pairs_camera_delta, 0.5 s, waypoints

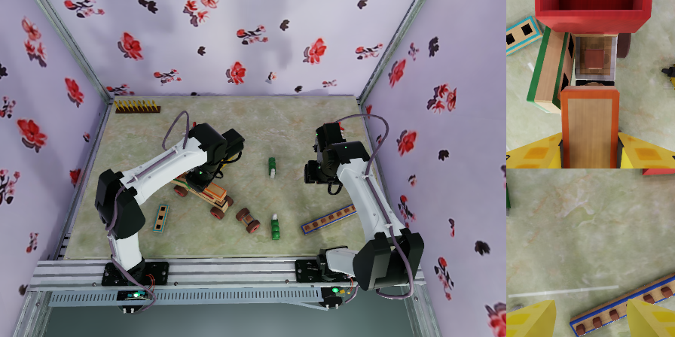R 210 30 848, 0 26 97, 100 3 -1, 48. L -167 40 842, -32 39 87, 49 -71 50, 31. Camera 912, 2 -48 -88

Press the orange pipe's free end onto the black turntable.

R: position x=+0 y=+0 z=+0 grip=-1 | L: position x=+0 y=+0 z=+4 rotation rx=-0.1 ry=+0.6 rz=+0.3 grip=-31
